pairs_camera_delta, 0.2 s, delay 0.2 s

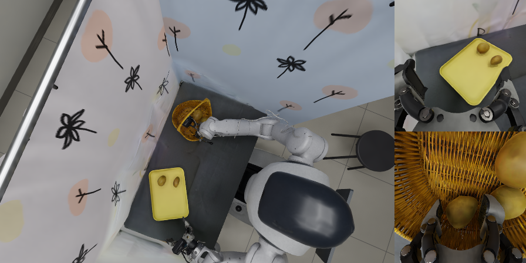R 12 -3 1345, -23 6 97, 56 -81 19, 64. L -119 490 1115, -75 -56 35, 62 -78 10, 121. Camera 1371, 0 -11 -99

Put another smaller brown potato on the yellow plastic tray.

R: position x=-1 y=+0 z=+1 rotation rx=-0.2 ry=+0.3 rz=+0.1 grip=-1
